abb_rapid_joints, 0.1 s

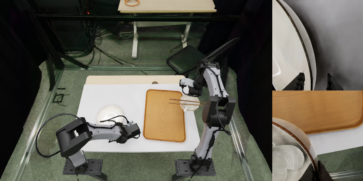R joints -6 118 110 -84 -10 -82, 391 -321 149, -1 18 -98, 96 -26 -6, 5. L joints -61 99 46 -38 -40 -2, 216 139 28, 55 31 -77, -67 -39 -63, 28. Camera -142 -13 979, 56 3 -83, 1 -100 -3
T_ROB_R: MoveAbsJ [-6.3,118.1,110.5,-83.7,-10.1,-81.6], vmax, fine, tool0;
T_ROB_R: g_MoveTo 5.1;
T_ROB_L: MoveAbsJ [-61.2,98.5,46.1,-38.2,-39.7,-2.2], vmax, fine, tool0;
T_ROB_L: g_MoveTo 28.4;

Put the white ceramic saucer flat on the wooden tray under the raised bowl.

T_ROB_R: g_MoveTo 0.0;
T_ROB_L: MoveAbsJ [-60.4,98.8,46.5,-38.1,-39.7,-1.4], vmax, fine, tool0;
T_ROB_L: g_MoveTo 28.0;
